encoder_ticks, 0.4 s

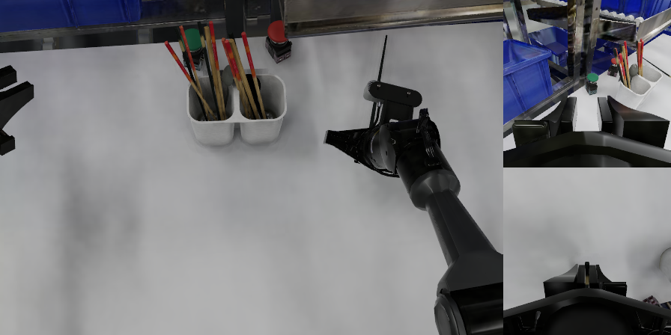R joints 11 120 -82 1 41 22, 451 -213 55, 29 5 -96, 20 97 11, 5. L joints 17 104 -81 -69 60 -91, 466 276 262, 65 -63 -44, -66 -75 9, 21. Camera 108 -30 1019, 31 0 -95, 1 -100 0
2171,3418,1115,2063,2518,2301,5,2244,3228,1126,1264,2725,1007,21

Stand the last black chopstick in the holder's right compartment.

2096,3326,1004,2363,2694,2470,0,2244,3228,1126,1264,2725,1007,21
